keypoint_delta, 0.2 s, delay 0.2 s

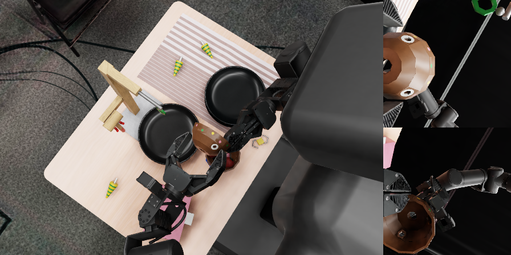R 90 804 121, -70 -12 -71, -57 -50 65, 5. L 47 779 140, 55 -1 83, 72 -49 -49, 107. Camera 1058, 0 98 21, 100 0 0

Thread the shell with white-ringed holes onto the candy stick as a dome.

R500500501497498502503503496 L501499500473519519530481481
